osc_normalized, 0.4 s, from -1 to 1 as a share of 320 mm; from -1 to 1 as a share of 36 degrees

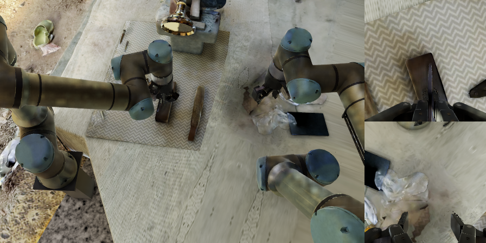R 247 -310 211, 0 0 -100, -42 91 0, 65. L 281 70 100, 0 1 -100, 44 90 1, 8. Camera -295 -17 1115, 43 1 -90, 5 -100 1

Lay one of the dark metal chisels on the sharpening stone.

[0.000, 0.000, 0.000, 0.000, 0.000, 0.000, -0.50, 0.001, -0.001, -0.035, -0.001, 0.002, -0.005, 1.00]
